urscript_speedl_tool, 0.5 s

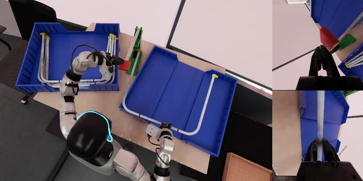R 177 817 161, 8 74 67, 27 -66 70, 13. L -42 615 416, 85 48 23, -50 87 3, 0. Camera 964, 4 92 40, 100 -4 0

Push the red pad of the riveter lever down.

speedl(in_tool([0.040, -0.019, 0.024, 0.00, 0.00, 0.00]), a=5) # right
rq_move(255) # right
speedl(in_tool([0.031, 0.096, 0.053, 0.01, 0.01, 0.01]), a=5) # left
rq_move(255) # left
